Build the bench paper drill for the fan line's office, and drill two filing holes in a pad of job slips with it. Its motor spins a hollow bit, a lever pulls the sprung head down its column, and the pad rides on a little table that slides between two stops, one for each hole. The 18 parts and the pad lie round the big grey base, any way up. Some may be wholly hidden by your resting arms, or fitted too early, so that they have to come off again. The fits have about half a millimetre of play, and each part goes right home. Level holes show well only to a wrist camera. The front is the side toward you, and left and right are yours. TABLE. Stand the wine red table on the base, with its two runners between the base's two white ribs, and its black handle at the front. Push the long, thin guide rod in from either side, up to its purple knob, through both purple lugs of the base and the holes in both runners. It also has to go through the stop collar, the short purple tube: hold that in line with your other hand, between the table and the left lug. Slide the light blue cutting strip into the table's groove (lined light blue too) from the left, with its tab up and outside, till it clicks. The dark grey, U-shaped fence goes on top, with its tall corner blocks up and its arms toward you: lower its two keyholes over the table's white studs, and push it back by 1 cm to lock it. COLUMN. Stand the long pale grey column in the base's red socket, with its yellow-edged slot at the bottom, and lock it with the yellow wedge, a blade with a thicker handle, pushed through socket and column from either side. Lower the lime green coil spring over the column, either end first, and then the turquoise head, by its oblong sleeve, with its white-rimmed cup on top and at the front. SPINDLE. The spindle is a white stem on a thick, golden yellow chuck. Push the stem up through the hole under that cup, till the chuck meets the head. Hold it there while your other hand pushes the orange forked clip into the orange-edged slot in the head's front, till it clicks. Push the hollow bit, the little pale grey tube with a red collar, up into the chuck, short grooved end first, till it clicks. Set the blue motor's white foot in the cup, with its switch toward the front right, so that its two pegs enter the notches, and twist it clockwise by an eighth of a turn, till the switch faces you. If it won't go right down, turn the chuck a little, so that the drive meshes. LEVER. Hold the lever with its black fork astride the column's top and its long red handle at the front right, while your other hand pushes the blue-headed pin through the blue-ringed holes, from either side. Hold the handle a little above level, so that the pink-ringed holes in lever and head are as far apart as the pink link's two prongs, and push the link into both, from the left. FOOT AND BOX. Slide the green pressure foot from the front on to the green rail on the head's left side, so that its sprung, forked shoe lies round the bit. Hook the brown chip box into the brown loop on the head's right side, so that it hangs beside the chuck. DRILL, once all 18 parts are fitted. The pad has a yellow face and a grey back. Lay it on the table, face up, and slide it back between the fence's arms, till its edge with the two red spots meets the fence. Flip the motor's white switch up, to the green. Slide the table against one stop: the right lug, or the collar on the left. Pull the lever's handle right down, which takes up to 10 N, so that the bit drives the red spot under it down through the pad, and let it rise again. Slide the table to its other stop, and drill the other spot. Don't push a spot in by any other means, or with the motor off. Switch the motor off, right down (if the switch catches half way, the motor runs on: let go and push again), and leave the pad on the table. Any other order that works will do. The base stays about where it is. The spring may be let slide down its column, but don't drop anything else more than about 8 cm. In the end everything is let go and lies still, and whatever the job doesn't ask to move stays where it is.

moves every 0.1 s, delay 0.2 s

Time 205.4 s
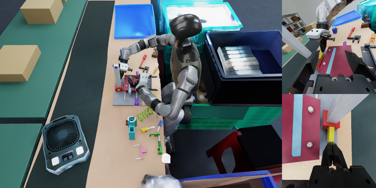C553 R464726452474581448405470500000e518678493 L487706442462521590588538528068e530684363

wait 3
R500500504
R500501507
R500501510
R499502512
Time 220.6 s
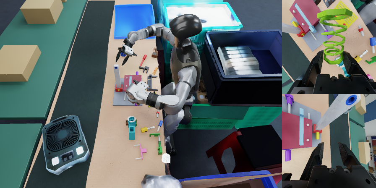C553 R465693456451567445417444505037e527667506 L490704396502593536579521442046e529657357

R499484501500501506500 L494491507505496499490
R499484500500501505517 L494491507505496499490
R498482500499501506517 L495491508506496499490
R499482499499501506509 L494491508506496500490
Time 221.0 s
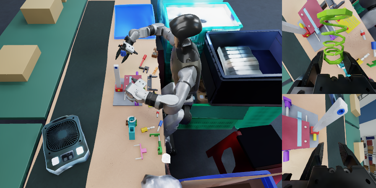C553 R465688456446564445421438505045e527666506 L489701398501591542582523447046e529657357

R499482499499501506500 L494491508506496500490
R499482498499501505500 L493490508506496500490
R499482499499501505500 L493490508507496499490
R499484499499501505500 L494491507506496499490
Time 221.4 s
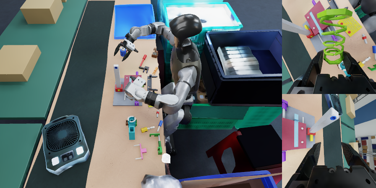C553 R465681455442560445426433506053e527664507 L488699401501588547584525452046e528657357

R499484500499501505516 L494491507506496500490
R499482499499501506516 L494491508506496500490
R499482499499501506509 L493490508507496500490
R499482499499501506500 L493490508507496499490e497495502
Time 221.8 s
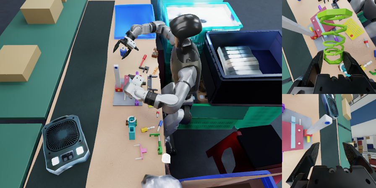C553 R465676455438556445430429506068e527663507 L486696403499585553586527457046e528657358

R499482500499501506500 L493490508506496499490e497494502
R499482500499501506500 L495492508506496499490
R499484500499501505500 L496495506505496498490
R499484500499502505500 L495493506506496499490
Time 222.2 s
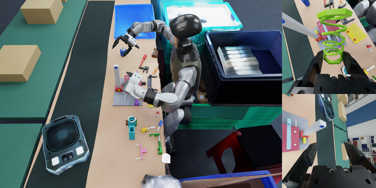C553 R465670454435551444435425507069e527661507 L485692406498581559588530462046e527656358

R499483500499502505500 L494492507506496499490
R498483500499502505500 L493491508507496499490
R498483500499501505500 L493491508506495499490
R498484500499501505500 L493490508506495500490
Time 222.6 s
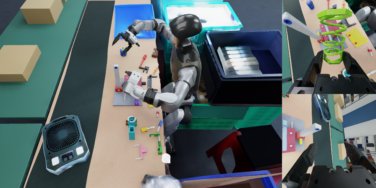C553 R465664453431547444440421508069e527660507 L483691408497577563590530468046e527656358

R499483500499501505500 L493490508506496500490
R499486501499502505500 L494491507506497500490
R499492502500502503500 L493489509507496500490
R498497502 L492487510509494499490
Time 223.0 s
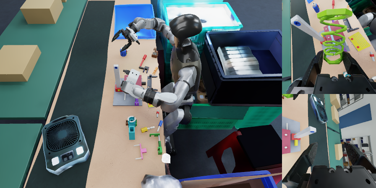C553 R465658452429542444445417509069e526658506 L482688410495573568591531474046e527656359

R498499503e498504499 L491486512510494499490
R498501503e498505499 L491486513510494499490
R497500503 L493490509507496499490
R497500503 L493490508507495499490
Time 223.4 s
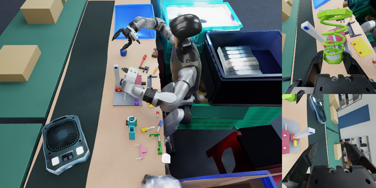C553 R465657452429541444445417509069e526658506 L480684413491566574593532483046e526656359

R498501502 L492488510508495499490
L491487512510494499490
L492487513510494499490
L491486513510494499490
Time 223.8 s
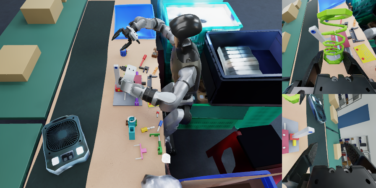C553 R464657452428541445445417509069e526659506 L478681416488560579595531491046e525656359

L492487513510494498490
L492487513511494498490
L492488511510494499490
L492489512510494499490
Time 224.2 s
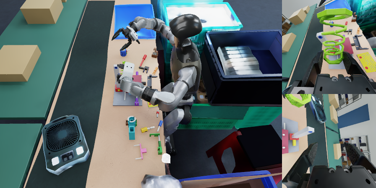C553 R464657452428541445446417509069e526659506 L475677420482551584595530502046e524657360

L492489513511494499490
L492488514511494498490
L493489512510495499490
L492489512510494499490
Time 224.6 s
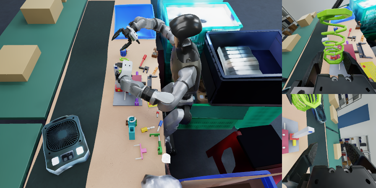C553 R464657452428541445445417509069e526659506 L472674424477541588595527512046e524658361

L492489513511494499490
L491488514511494498490
L493490511509495498490
L492491511509494499490e496511504
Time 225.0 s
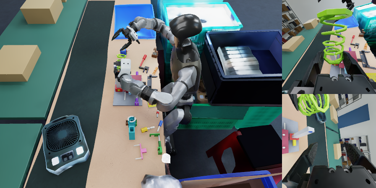C553 R464657452428541445445417509069e526659506 L469671428471531591595524522046e522660362

L492492512511494499490e496513504
L492491513511494499490
L493490510509495500490
L494492510509495500490
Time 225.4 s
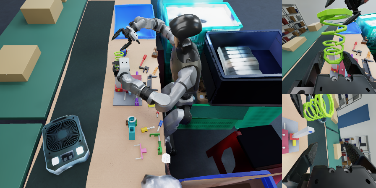C553 R464657452428541445445417509069e526659506 L467670432465522591593518531046e521663363

L494494510509495500490
L494495510509495500490
L494495510508496500490
L495495509508496500490
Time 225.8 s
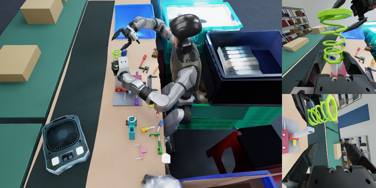C553 R464657452428541445445417509069e526659506 L464669435460514590591513539046e520666364

L496497507506497500490
L496499505505497501490
L497500505504498501490
L497501504504498501490
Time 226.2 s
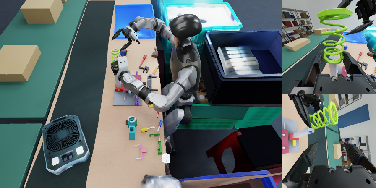C553 R464657452428541445445417509069e526659506 L463669437456509589590509543046e519668366

L497501503503498501490
L497502503503498501490
L497502503502499501490
L497503503502499501490
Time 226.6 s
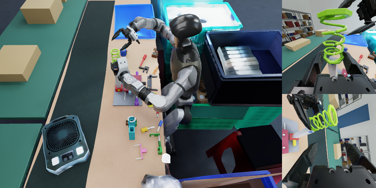C553 R464657452428541445445417509069e526659506 L462670438454505589589506545046e519670367

L497503503502498501490
L498504504502498501490
L498503504502498502490
L498503504503498502490
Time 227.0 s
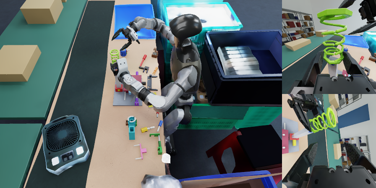C553 R464657452428541445445417509069e526659506 L462672439453503588588505547046e519672368

L497502503502498501490
L498500503
L499500502
L500499502
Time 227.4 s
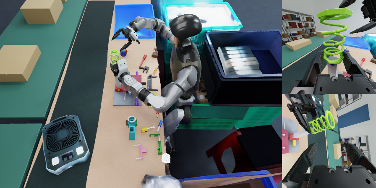C553 R464657452428541445445417509069e526659506 L461673440451501587587503549046e518674368

L500499502
L500499502
L500499502
hold
hold
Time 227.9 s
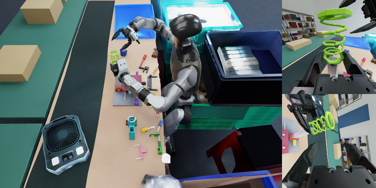C553 R464657452428541445445417509069e526659506 L461673440451501587587504549046e518674369

hold
L500501500
L500503499
L500504499
L501506499
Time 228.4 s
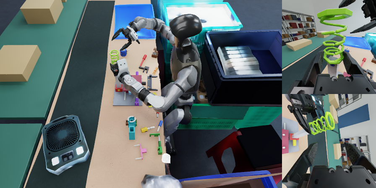C553 R464657452428541445445417509069e526659506 L461673440451500587587505549046e518674369

L501507500
L501506500
L500506500
L500506500
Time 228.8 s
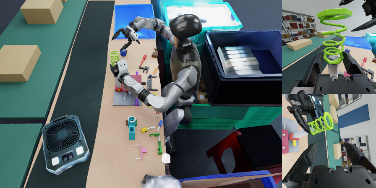C553 R464657452428541445445417509069e526659506 L461675440450500587587505550046e519675369

L501507500
L501505500
L501505500
L500507500
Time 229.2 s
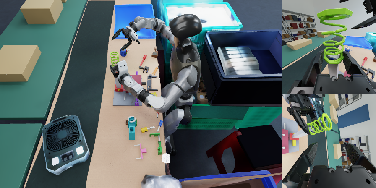C553 R464657452428541445445417509069e526659506 L461676440450500587587505550046e519676369

L501508500
L501506500
L501503500
hold
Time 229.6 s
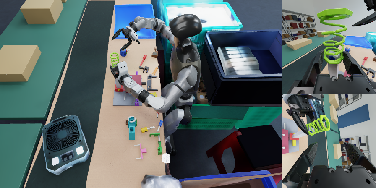C553 R464657452428541445445417509069e526659506 L461678440450500587587505550046e519677369

L501502500
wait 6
L500506500
L500512500
L499516500
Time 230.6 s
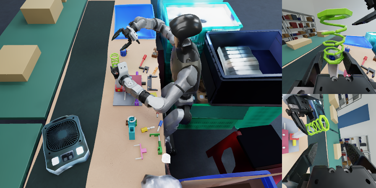C553 R464657452428541445445417509069e526659506 L461679440451500587587504549046e519678370

L499516500
L499510500
L499510499
L500512500
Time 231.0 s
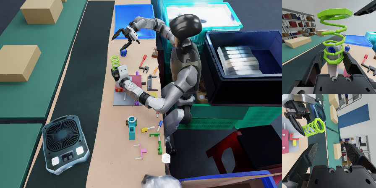C553 R464657452428541445445417509069e526659506 L461684440451500587587504549046e520680371

L500516500
L500515500
L499510500
L499510500
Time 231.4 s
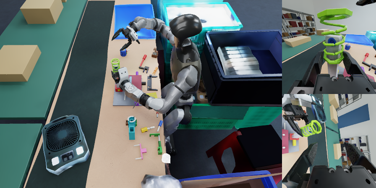C553 R464657452428541445445417509069e526659506 L461689440451500587587504549046e520682372

L500511500
L500512500
L500511500
L500510500
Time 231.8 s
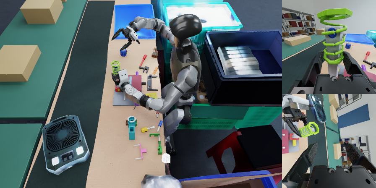C553 R464657452428541445445417509069e526659506 L461692440450500587587504549046e520684373

L500510500
L501508500
L501507501
L501507501
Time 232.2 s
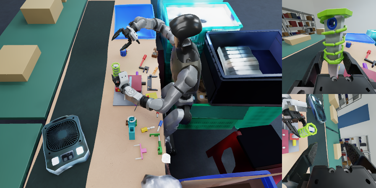C553 R464657452428541445445417509069e526659506 L461696440450500587587504550046e521686375

L500507501
L500507500
L501507500
L501507500
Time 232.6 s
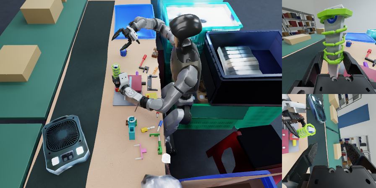C553 R464657452428541445445417509069e526659506 L461697440451500587587504549046e521687376

L501507501
L501507501
L501507501
L501507501
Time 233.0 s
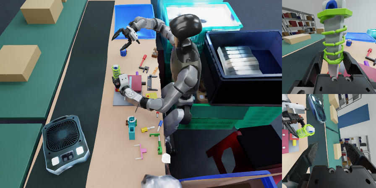C553 R464657452428541445445417509069e526659506 L461699440450500587587504550046e521688377

L501507501
L501507501
L501505501
L501503501
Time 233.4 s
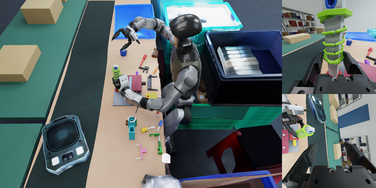C553 R464657452428541445445417509069e526659506 L461701440450500587587504550046e521689378

L501502501
L501502501
L501502501
L501501501
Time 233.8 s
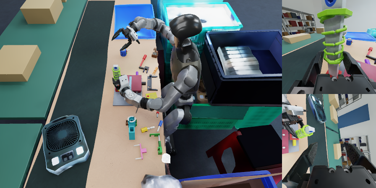C553 R464657452428541445445417509069e526659506 L461702440451500587587504549046e521689378

hold
Le503504501
Le503504501
hold
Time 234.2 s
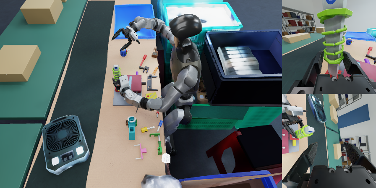C553 R464657452428541445445417509069e526659506 L461702440451500587587504549046e521689378

L500498500
L500499501501500500514
L500499501501500500511
L501499497500499500509
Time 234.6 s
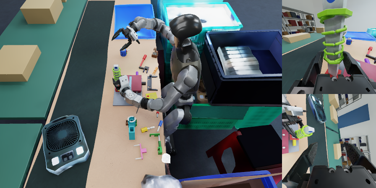C553 R464657452428541445445417509069e526659506 L461702440451500587587504549046e522690378

L503501494
L505501493
L505501493
L504501493
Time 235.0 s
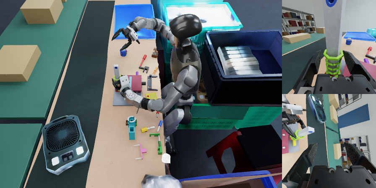C553 R464657452428541445445417509069e526659506 L462702439451500587587504549055e523690377

L503501494
L502500495
L503500495
L503500495
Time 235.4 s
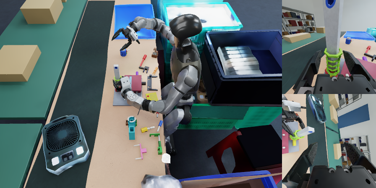C553 R464657452428541445445417509069e526659506 L463702437450501587587505549055e524690375

L503500495
L502500494
L502499494
L502499494
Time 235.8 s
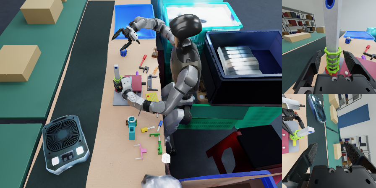C553 R464657452428541445445417509069e526659506 L464702436451501587587505549055e525690374

L503499494
L503499493
L503499493
L501499496
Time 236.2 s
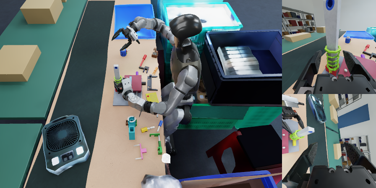C553 R464657452428541445445417509069e526659506 L465703434451501587587505549055e526690372

L500499498
hold
hold
hold
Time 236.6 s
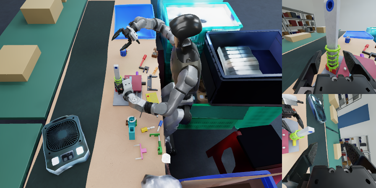C553 R464657452428541445445417509069e526659506 L465702433450501587587505549055e526689372

hold
hold
hold
hold
L503501494500498500500
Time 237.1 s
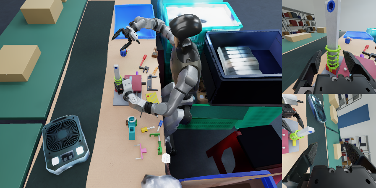C553 R464657452428541445445417509069e526659506 L465702433450501587587504550055e527689371

L505502489499497500500
L507501486499496500500
L507500486499496500500
L508500487499496500500
L507499487499495500500
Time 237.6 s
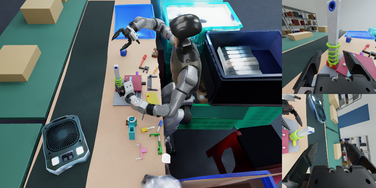C553 R464657452428541445445417509069e526659506 L467704428446502584584504554055e530689368

L506499488499496500500
L507500488499496500500
L507501487499495500500
L507501486498494500500
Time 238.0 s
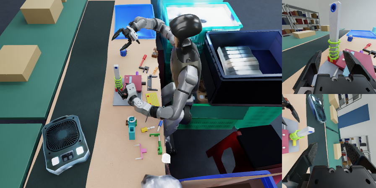C553 R464657452428541445445417509069e526659506 L470704423442504581581504558055e534688364

L507500486498494500500
L507500486498494501500
L508501486498494501500
L507501488498495501500
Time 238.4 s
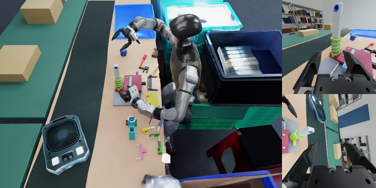C553 R464657452428541445445417509069e526659506 L472705418435505576576503565055e538686361

L507501488498495500500
L507501487497495500500
L508502485497494500500
L508502486497494500500e515497495
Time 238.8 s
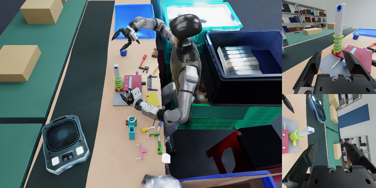C553 R464657452428541445445417509069e526659506 L474705413430507571571504570055e542685358

L508502486497494500500e515498495
L507501486497494500500
L504500490497496501500
L505501490497496500500
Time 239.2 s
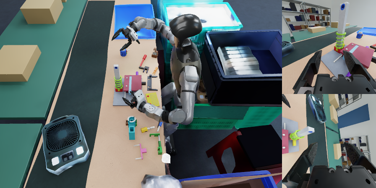C553 R464657452428541445445417509069e526659506 L477706407424509565565504576055e547683356

L506502488497495500500
L508504485497494500500
L508503486497494500500
L508503485497494500500
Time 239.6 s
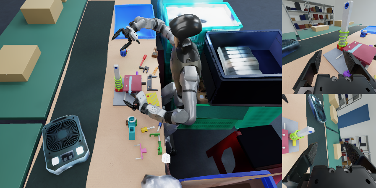C553 R464657452428541445445417509069e526659506 L479707403420511559560505580055e550681355

L508502486497494500500
L508503486497494500500
L509503486497494500500
L509503485497494499500
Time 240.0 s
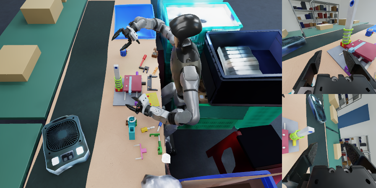C553 R464657452428541445445417509069e526659506 L481708398416513552553506585055e553679353

L509503485497494499500
L508503486497494499500
L508503487497495500500
L508503487497495500505
